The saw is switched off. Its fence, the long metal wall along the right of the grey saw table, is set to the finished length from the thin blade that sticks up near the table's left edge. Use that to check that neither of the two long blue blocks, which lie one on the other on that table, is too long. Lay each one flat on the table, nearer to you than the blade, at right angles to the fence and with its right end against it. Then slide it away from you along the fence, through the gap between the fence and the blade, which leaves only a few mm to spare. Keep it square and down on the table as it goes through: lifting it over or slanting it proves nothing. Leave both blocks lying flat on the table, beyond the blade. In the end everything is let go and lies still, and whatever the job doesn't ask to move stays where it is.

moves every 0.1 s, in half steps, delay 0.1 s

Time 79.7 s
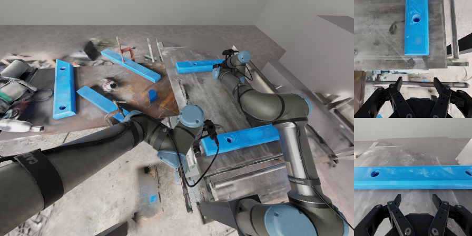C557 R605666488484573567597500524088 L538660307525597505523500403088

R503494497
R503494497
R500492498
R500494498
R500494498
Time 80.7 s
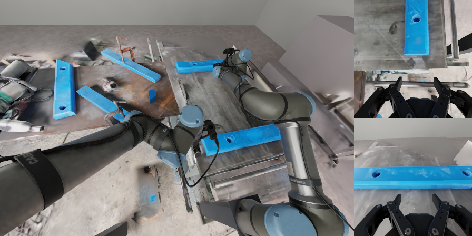C557 R606664487485574566597500523088 L538660307525597505523500403088

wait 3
R503496497
R508492490498500499500
R517486475496500499500
R525480459491500498500
R536474442489500496500
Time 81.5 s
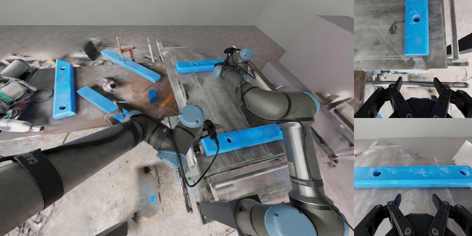C557 R607662484485575565597500523088 L538660307525597505523500403088

R540468427486500495500
R546464409486502493500
R550462390484502493500
R555462368482502494500
R557464351480500494500
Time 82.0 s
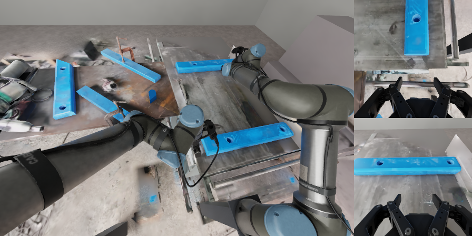C557 R617654465489582556597498522088 L538660307525597505523500403088

R557468332480500494500
R555474314480500492500
R555480296478502493500
R551488282478502493500
R547498273476500495500
